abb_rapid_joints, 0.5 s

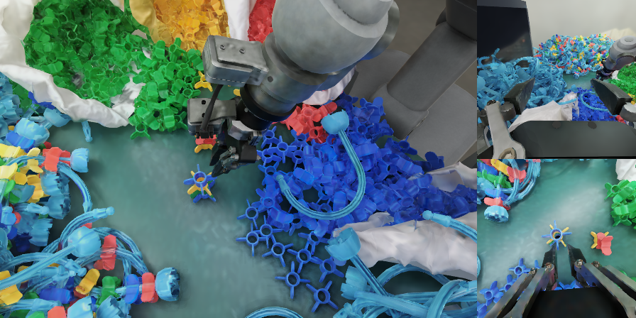R joints -155 -82 116 53 151 -9 78, 697 -48 89, 37 -21 -91, -49 -87 0, 20. L joints 122 -34 -110 -138 -89 34 1, 418 339 387, 93 -26 -26, -26 -96 2, 88. Camera 801 144 541, -28 -35 -89, -76 65 -2
T_ROB_R: MoveAbsJ [-155.0,-82.2,115.8,53.3,151.4,-8.8,78.1], vmax, fine, tool0;
T_ROB_R: g_MoveTo 19.9;
T_ROB_L: MoveAbsJ [122.1,-33.9,-110.1,-138.2,-89.3,33.6,1.3], vmax, fine, tool0;
T_ROB_L: g_MoveTo 88.2;

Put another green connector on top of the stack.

T_ROB_R: MoveAbsJ [-150.9,-64.7,113.5,82.9,157.8,-4.9,80.6], vmax, fine, tool0;
T_ROB_R: g_MoveTo 20.6;
